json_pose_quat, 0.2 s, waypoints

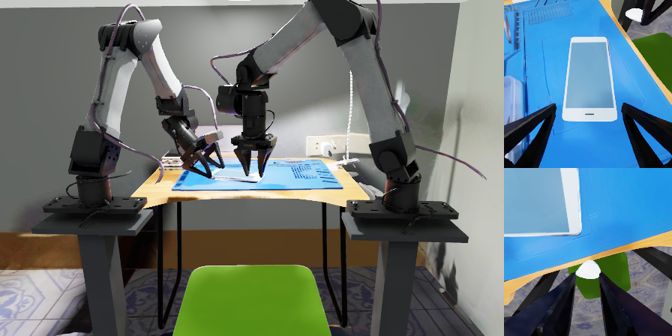R 191 -10 54, -1 1 -100, -27 -96 0, 31. L 314 113 23, -17 -69 -70, -97 24 0, 90. Camera -677 -64 316, 96 7 -28, 7 -100 -1
{"right": {"position": [0.191, -0.010, 0.054], "rotation": [0.002, -0.991, 0.134, 0.005], "gripper": 0.031}, "left": {"position": [0.314, 0.113, 0.023], "rotation": [0.303, 0.567, -0.728, 0.238], "gripper": 0.090}}

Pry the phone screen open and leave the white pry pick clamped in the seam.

{"right": {"position": [0.197, -0.002, 0.052], "rotation": [0.006, -0.992, 0.130, 0.002], "gripper": 0.000}, "left": {"rotation": [0.303, 0.568, -0.727, 0.238], "gripper": 0.058}}
